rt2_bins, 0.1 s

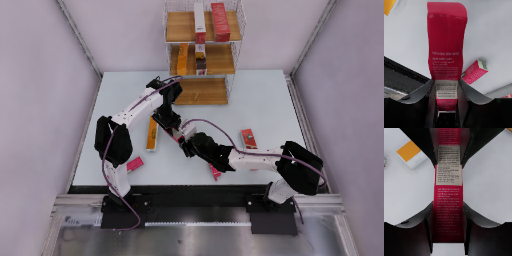R 234 58 121, 63 65 -43, 72 -69 1, 33. L 282 104 137, -2 2 -100, 71 -71 -3, 28. Camera -173 9 947, 50 1 -86, 0 -100 -2

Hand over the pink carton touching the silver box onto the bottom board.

0 127 127 128 128 128 129 255 128 128 128 128 128 128 255
